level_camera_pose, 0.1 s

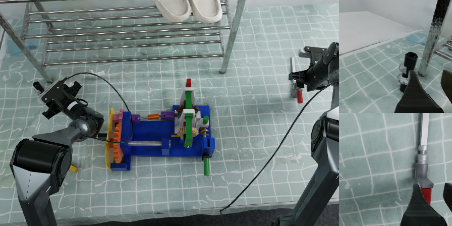R 439 828 486, 1 99 14, 99 1 -12, 35. L -390 797 458, -74 25 63, 63 -6 77, 36. Camera 899, -1 90 43, 100 1 0
R610707372501599514599501488035 L403699364426525563563494577036

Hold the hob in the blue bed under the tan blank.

R610707371501599514599501488036 L402699365424524561562494579037
